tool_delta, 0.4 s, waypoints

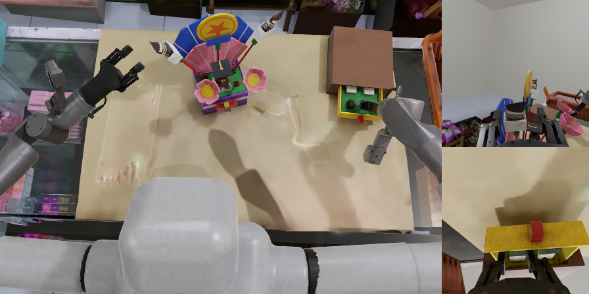R 412 980 435, 8 87 49, -99 0 16, 30. L -202 748 447, 78 -29 55, 52 -16 -84, 52. Camera 1040, -1 95 31, 100 1 0

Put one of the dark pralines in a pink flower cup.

R503499510500500500478 L500500500500500500501
